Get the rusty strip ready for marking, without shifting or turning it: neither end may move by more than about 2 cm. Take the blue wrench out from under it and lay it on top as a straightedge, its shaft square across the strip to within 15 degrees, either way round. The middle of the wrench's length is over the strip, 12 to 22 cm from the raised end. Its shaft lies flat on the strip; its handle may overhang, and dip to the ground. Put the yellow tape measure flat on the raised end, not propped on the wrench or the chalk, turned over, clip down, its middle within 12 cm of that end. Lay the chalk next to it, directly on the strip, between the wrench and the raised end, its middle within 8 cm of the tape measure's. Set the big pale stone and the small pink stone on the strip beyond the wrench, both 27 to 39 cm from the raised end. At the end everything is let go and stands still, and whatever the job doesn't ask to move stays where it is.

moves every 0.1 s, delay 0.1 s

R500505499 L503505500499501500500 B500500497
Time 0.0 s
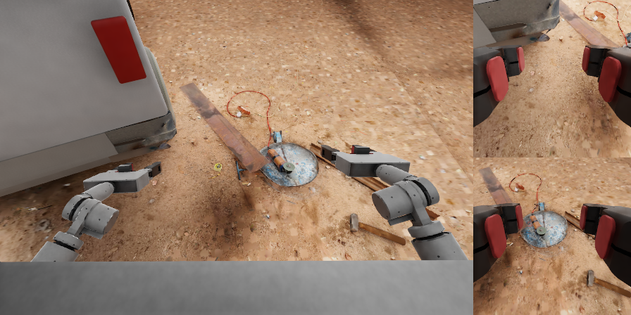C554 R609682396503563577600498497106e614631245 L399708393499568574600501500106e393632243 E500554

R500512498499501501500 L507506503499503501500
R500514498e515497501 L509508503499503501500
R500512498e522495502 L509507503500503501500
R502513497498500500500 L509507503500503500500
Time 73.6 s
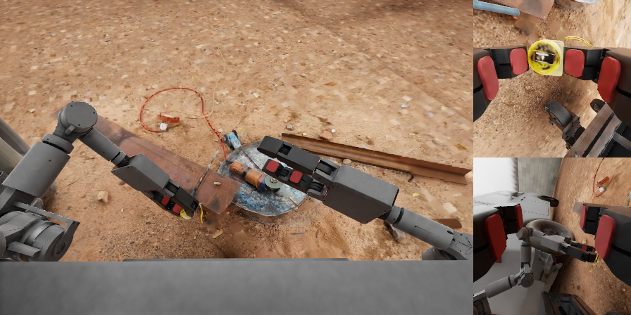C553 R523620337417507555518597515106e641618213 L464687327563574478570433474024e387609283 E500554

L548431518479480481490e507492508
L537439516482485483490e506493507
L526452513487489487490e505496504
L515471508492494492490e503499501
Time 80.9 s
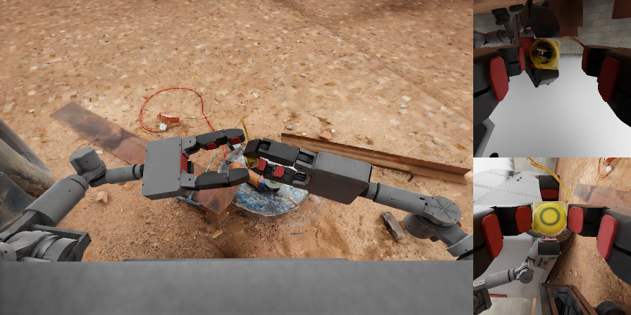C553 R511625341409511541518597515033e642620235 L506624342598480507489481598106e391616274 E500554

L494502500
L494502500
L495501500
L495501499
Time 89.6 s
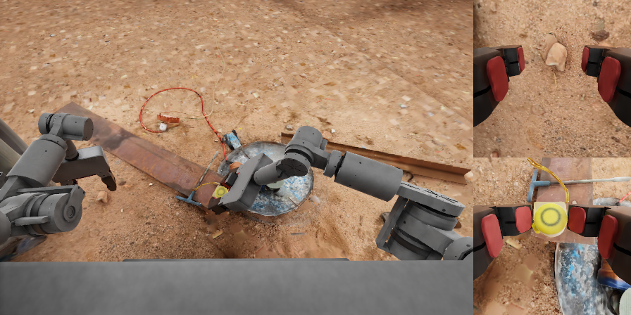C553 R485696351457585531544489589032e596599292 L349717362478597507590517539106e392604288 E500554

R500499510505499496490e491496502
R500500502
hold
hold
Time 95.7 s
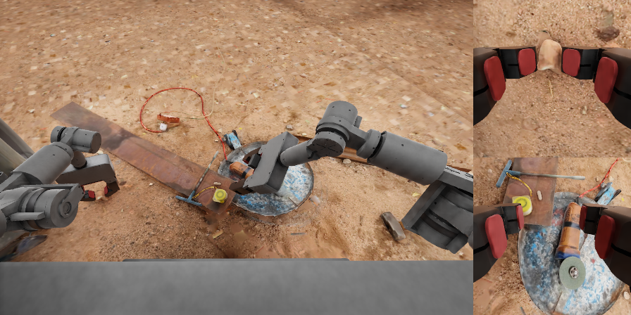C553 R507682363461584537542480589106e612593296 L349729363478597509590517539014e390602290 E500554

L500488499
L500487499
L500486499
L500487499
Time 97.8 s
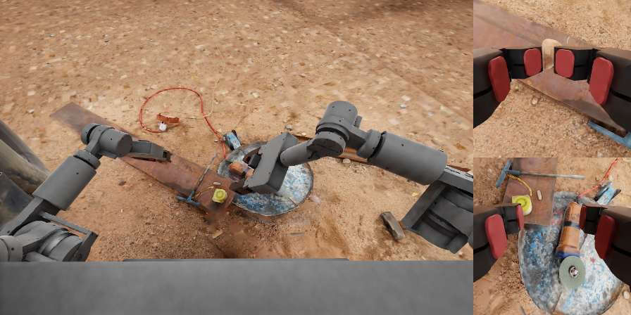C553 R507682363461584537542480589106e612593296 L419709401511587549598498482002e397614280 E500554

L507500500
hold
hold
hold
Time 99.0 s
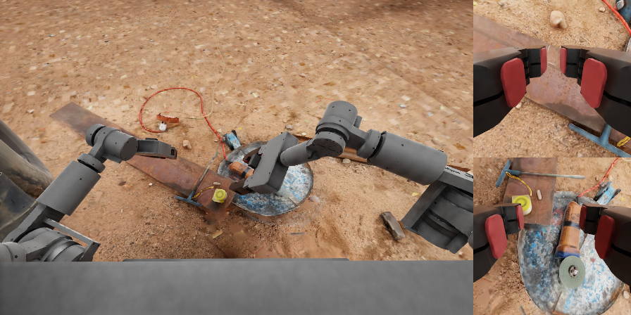C553 R507682363462584537542480589106e612593296 L423703401511585551599496486060e399616277 E500554

L494491497500494500530
L493489496500494500521
L492489496500494500505e497501500
L493489496500494501500e496500501
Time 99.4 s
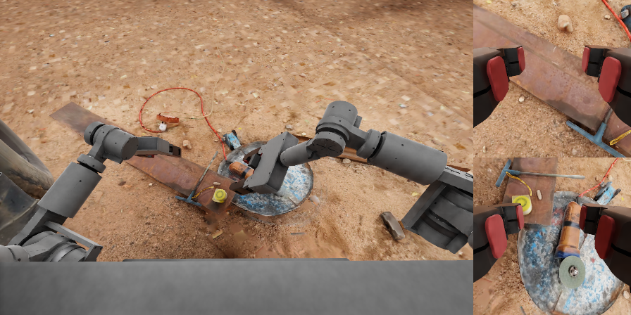C553 R507682363462584537542480589106e612593296 L420699400506585552600496495106e401617276 E500554

L494490497500494501500
L493491497500494500500
L493490497500494500500
L493489496500494500500
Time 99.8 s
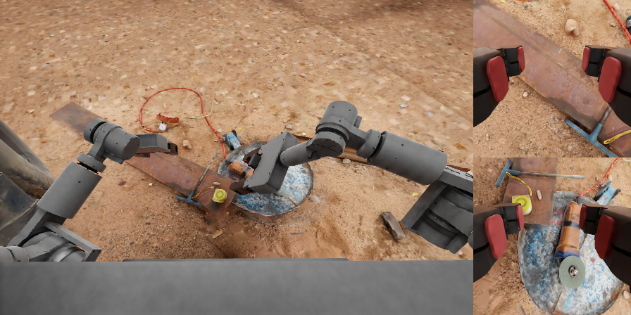C553 R507682363462584537542480589106e612593296 L417694398501585552600496504106e401617276 E500554

L493489496500494500500e497498503
L493489498500494500500e495498504
L496494499500497500500
hold
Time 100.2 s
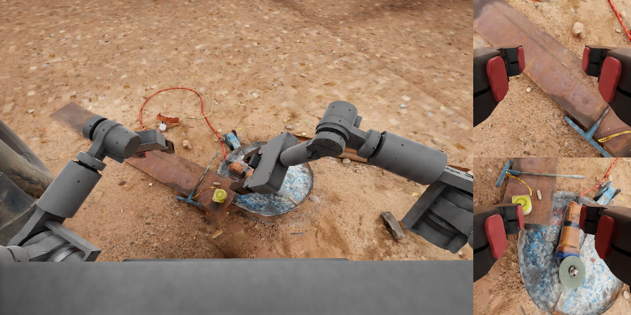C553 R507682363462584537542480589106e612593296 L414691396497586552599496513106e401617276 E500554

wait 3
B503496497
B505492494
B507488492
B509486491
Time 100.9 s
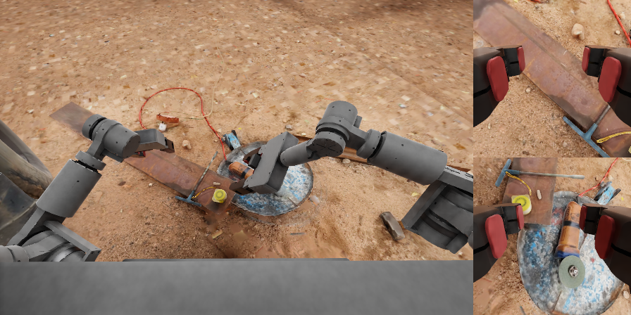C553 R507682363462584537542480589106e613593296 L415690397497585552599496513106e401617277 E500554

B510485490
B510485489
B511484488
B511484488
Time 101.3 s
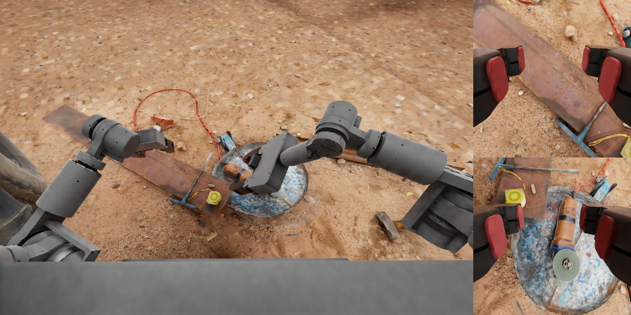C553 R500682368462584538544480588106e604593299 L409690404498585552599496511106e393617284 E500554

B511484488
B511484488
B510484488
B510484488
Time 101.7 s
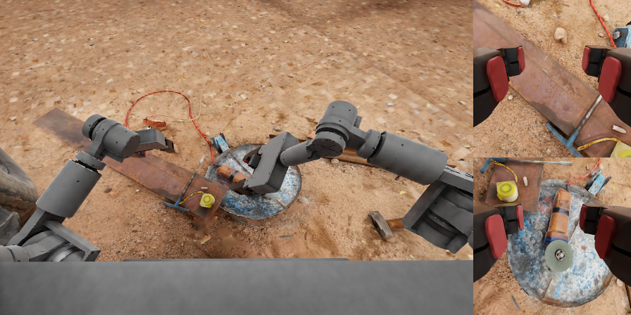C554 R508683369462584538543480588106e613594302 L416691404497585552599496512106e401618284 E500554

B510485488
B510485488
B511485488
B513486488
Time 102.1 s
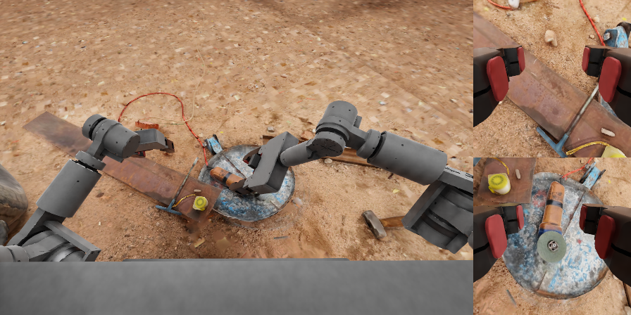C553 R509680369462584538543480588106e614591301 L418689404498585552599496511106e402615284 E500554

B515487488
B516489488
B517490488
B517490488
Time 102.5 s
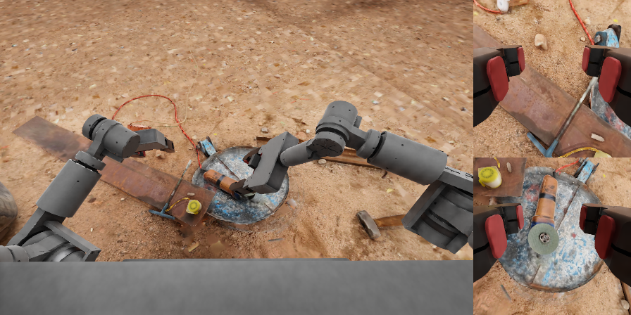C554 R505685368462584538543480588106e609596301 L413693404497585552599496511106e398619284 E500554

B518491488
B518490488
B518491488
B518490487
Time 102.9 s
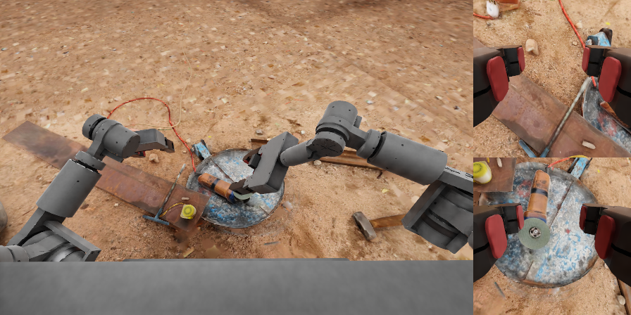C554 R509684364462584538543480588106e614595296 L417693399497585552599496512106e402619279 E500554

B518490487
B518490487
B518490488
B518491488
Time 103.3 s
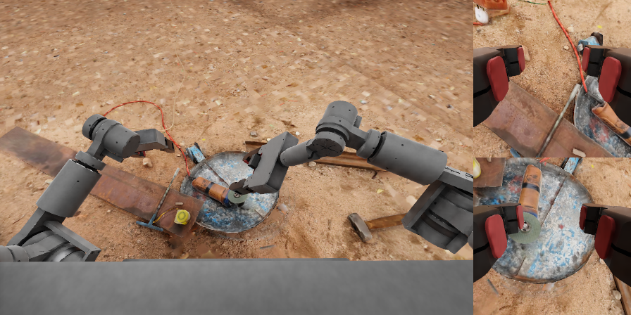C554 R507685366462584538542480588106e612595299 L415693401497585552599496512106e400619280 E500554

B518491488
B518491488
B518491488
B518490488
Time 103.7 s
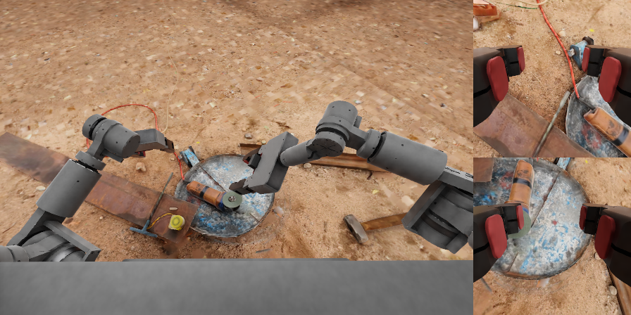C554 R503682369462584538542480588106e608593302 L411691404497585552599496512106e396617284 E500554

B518490487
B518490487
B518490488
B518491488
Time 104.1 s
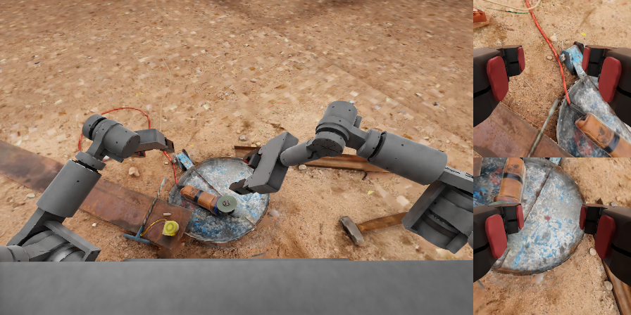C553 R505685368462584538542480588106e610595301 L413693402497585552599496513106e399619282 E500554

B518491488
B517491488
B517491488
B517491488
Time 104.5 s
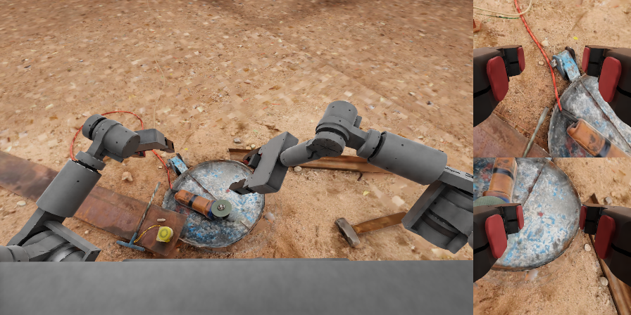C553 R504684367462584538542480588106e609595300 L412693402497585552599496512106e397619282 E500554

B518491487
B514493491
B510495494
B506498496
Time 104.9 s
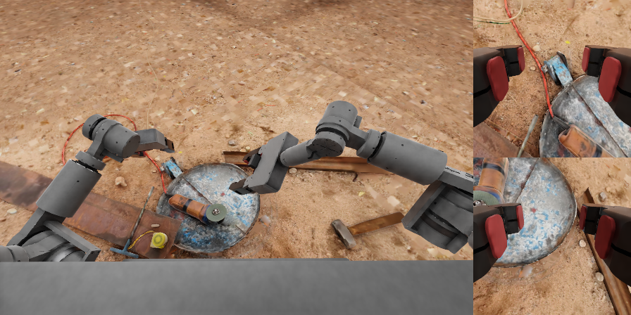C554 R503683363462584538543480588106e607594296 L411692398497585552599496512106e395618278 E500554

hold
hold
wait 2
L496506499499499500500e497499502
L483521497496497500500e487495507
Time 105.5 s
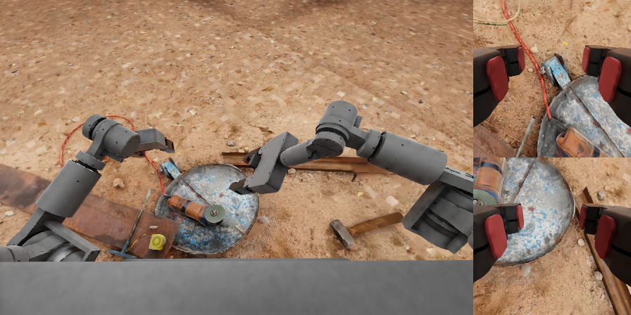C554 R502683363462584538542480588106e607594296 L409692398497586552599496512106e393617279 E500554

L464538493492493500500e475489512
L442547489490487499500e466484516
L422549483489482499500e461480515
L408543477490479499500e460477514
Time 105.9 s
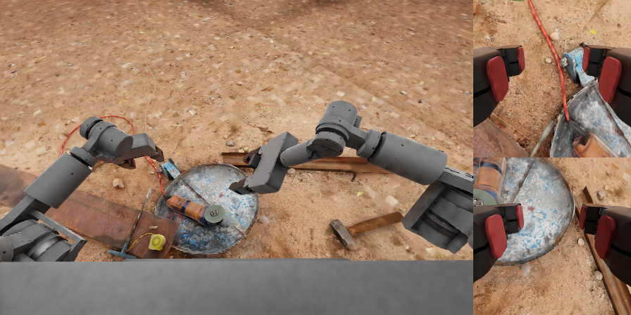C554 R502683363462584538543480588106e607594296 L391709393491591540596498527106e384613283 E500554

L408532475492477499500e463478509
L422520477495479499500e471481507
L450509486498487499500e481489502
L481503495499495499500e493496500
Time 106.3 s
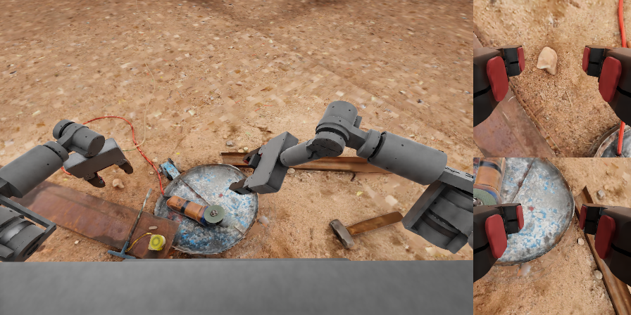C554 R502683363462584538542480588106e607594296 L355721383481595526584502555106e370604287 E500554

L497501499
hold
hold
hold
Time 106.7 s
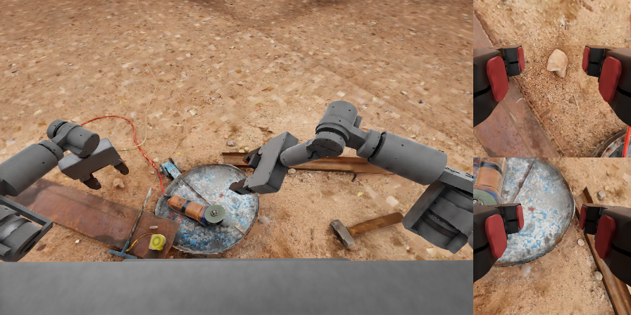C554 R502683363462584538542480588106e607594296 L352721382482595525582501557106e369603287 E500554

hold
L502506501500502500500
L503511501501503500500
L504514501501503500500
L503515500500503500500
L503513501500503500500
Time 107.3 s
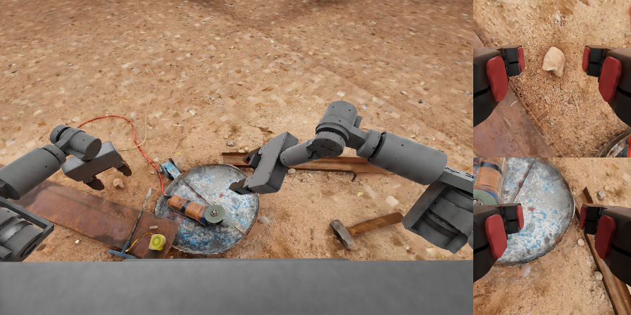C554 R502683363462584538542480588106e607594296 L354726383483595526584500554106e370604287 E500554

L504513501501503500500
L504513501501503500500
L503511501
L501507500500501500464
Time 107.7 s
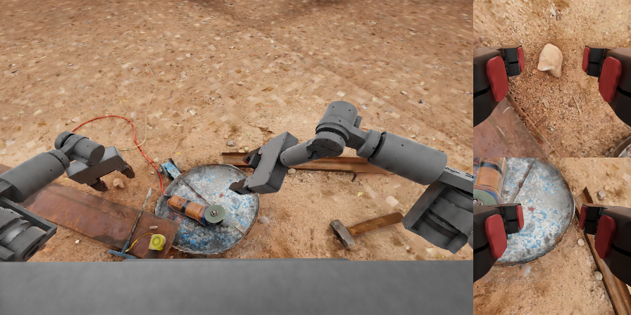C554 R502683363462584538542480588106e607594296 L356732383484595528586500550106e371605287 E500554

L500505500500501500464
L500504500500501500476
L500504500500500500484
L500503500500500500486
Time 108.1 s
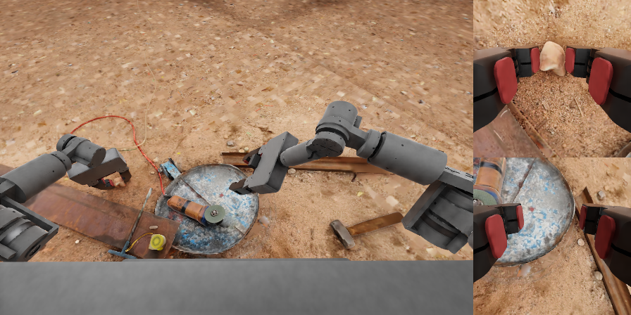C554 R502683363462584538542480588106e607594296 L356733384484595528587500549049e372605287 E500554

L500502500500500500480
L500502500500500500486
L500502500500500500495
L500502500500500500489
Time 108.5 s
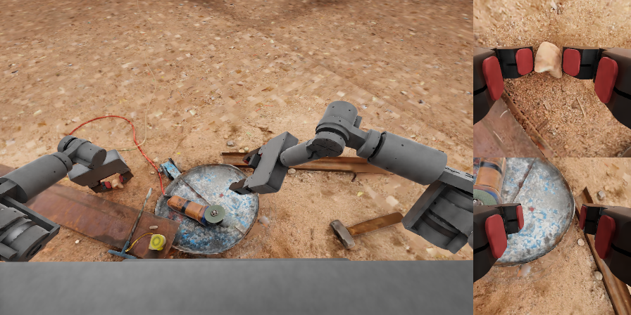C554 R502683363462584538542480588106e607594296 L356734383484595528587500549021e372605287 E500554

L500502500500500500489
L500502500500500500489
hold
L500497500
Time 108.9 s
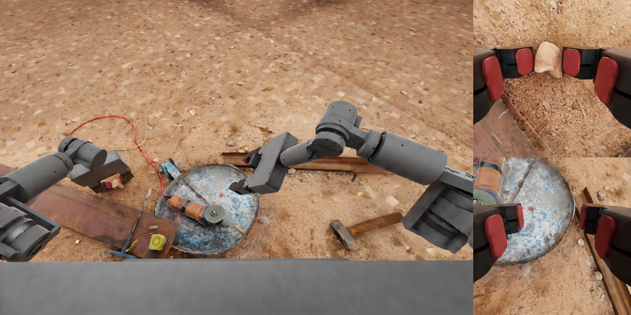C554 R502683363462584538542480588106e607594296 L356735383484595528587500549021e373605287 E500554

L500492500
L501489500
L499487500
L499488499
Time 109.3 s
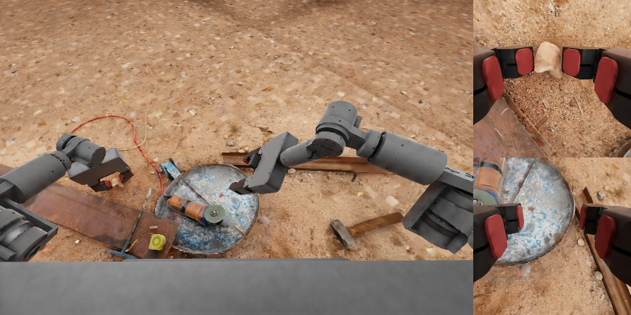C554 R502683363462584538542480588106e607594296 L356731383485595528587500549021e371605287 E500554

L500487499
L500487500
L499487500
L499486500
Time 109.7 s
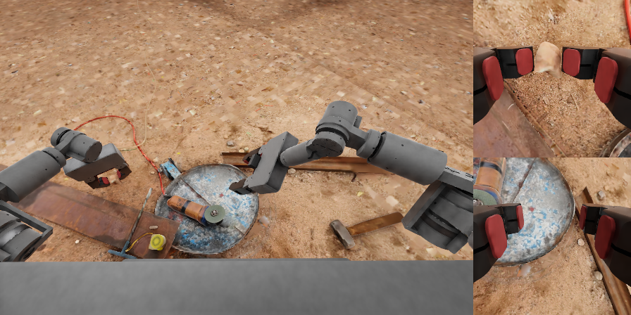C554 R502683363462584538542480588106e607594296 L356725384485595528587500549021e369605285 E500554

L499486499
L500491499
L500493495
L500491492
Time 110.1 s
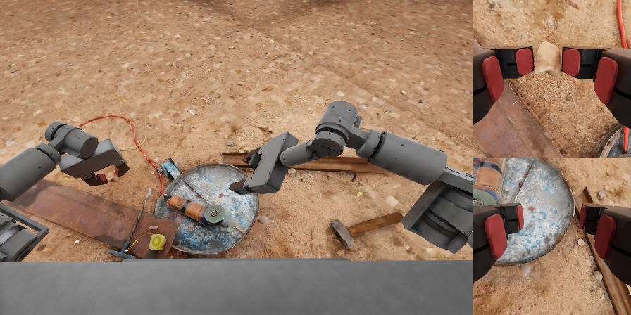C554 R502683363462584538542480588106e607594296 L356720384485595528587500549021e367605284 E500554

L499491491
L499491491
L500495494
L500499498
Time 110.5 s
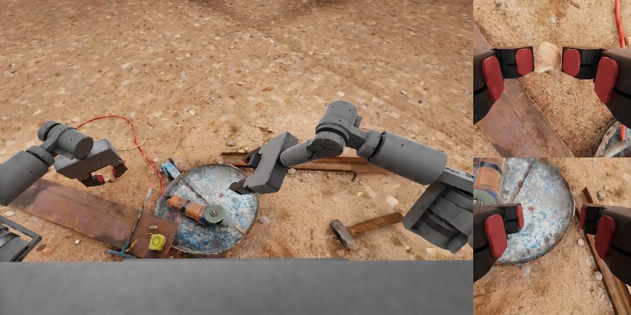C554 R502683363462584538542480588106e607594296 L356716380485595528587500549021e364606281 E500554

hold
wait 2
L500502495e498502497
L501504483499497498490e494507488
L501505468498494495490e489512478
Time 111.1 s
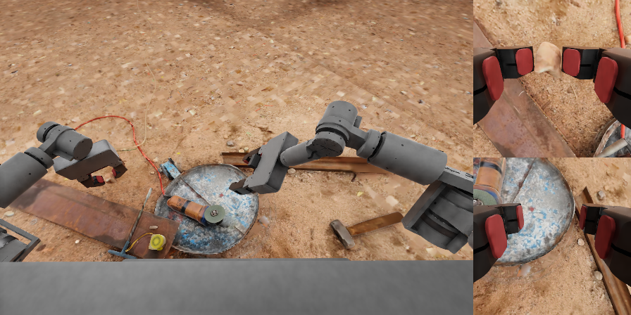C554 R502683363462584538542480588106e607594296 L357716379485595528587499550021e363608279 E500554

L500504456498493494490e484515468
L498501448498493495490e482515462
L496496444497493495490e481512460
L496492445497493496490e482508461
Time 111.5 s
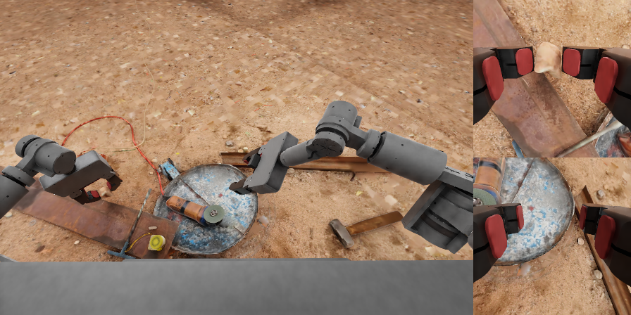C554 R502683363462584538542480588106e607594296 L357716357491597524580493559021e356613264 E500554

L495490452498494498490e485505465
L495491462499497499490e488503471
L497494476499498499490e493501482
L499498490e497500494
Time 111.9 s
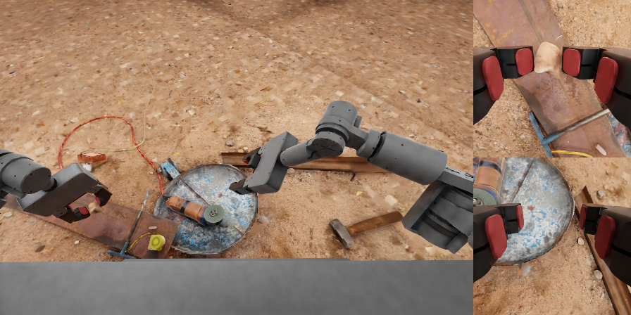C554 R502683363462584538542480588106e607594296 L355712342492597521576492564021e351615253 E500554

L500501498
hold
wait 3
L500506500
L501512500
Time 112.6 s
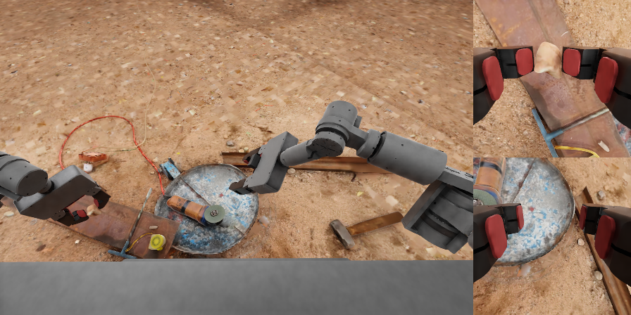C554 R502683363462584538542480588106e607594296 L355712341492597521576492565021e350615251 E500554

L501513501
L502514501
L502514502
L501512501
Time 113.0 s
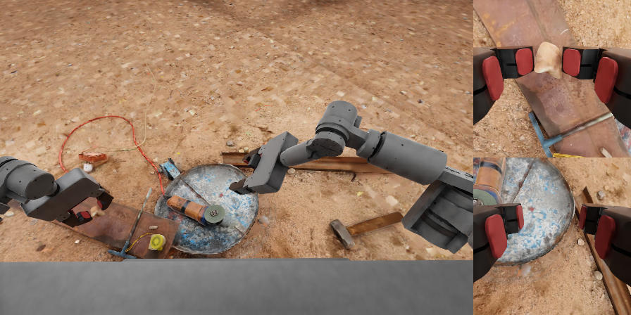C554 R502683363462584538542480588106e607594296 L355718341492597521575492565021e351616251 E500554

L501510500
L501509501
L500501500500501500540
L499493499500501500540
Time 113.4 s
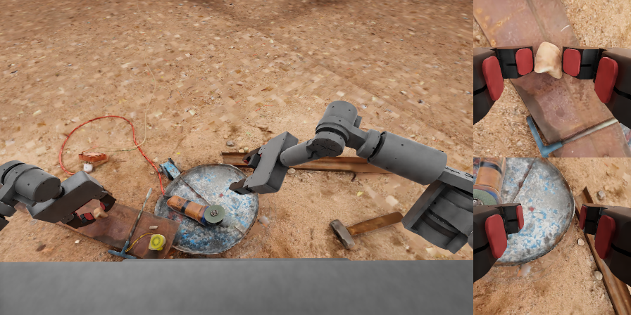C554 R502683363462584538542480588106e607594296 L356722341492597521576492565021e352617251 E500554

L499489499500500500540
L498487499500500500540
L498487499500500500540
L497487498500500500517
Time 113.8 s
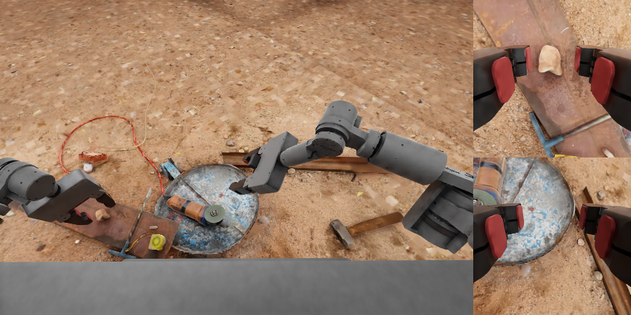C554 R502683363462584538542480588106e607594296 L355716340492597521576492564105e351616251 E500554

L497487498
L497487498
L498487498
L498487499
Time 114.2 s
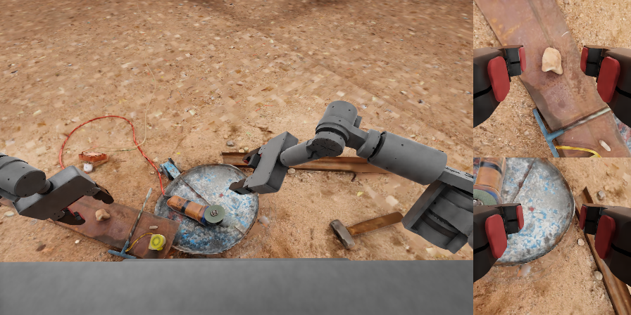C554 R502683363462584538542480588106e607594296 L354711340492597521576492564106e349615251 E500554

L498493499
hold
hold
hold
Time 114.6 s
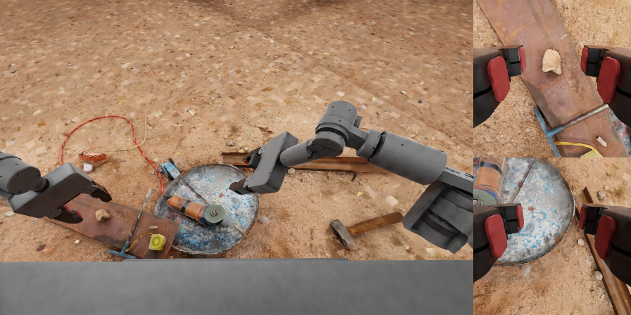C554 R502683363462584538542480588106e607594296 L354708340492597521576492564106e349614252 E500554

L515502496498503498500e505502505
L552503485492511493500e515506517
L591498473487522487500e526508529
L608487468487529484500e532506535
L597480468489529486500e531503533
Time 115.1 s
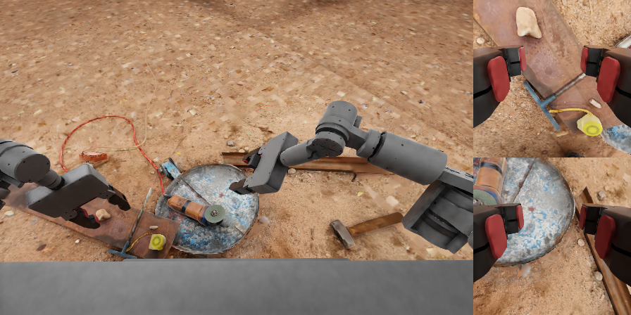C554 R502683363462584538542480588106e607594296 L387707330512599505590487542106e357616260 E500554

L562482478493520491500e521500524
L524491492497508496500e509499510
L504498499
hold
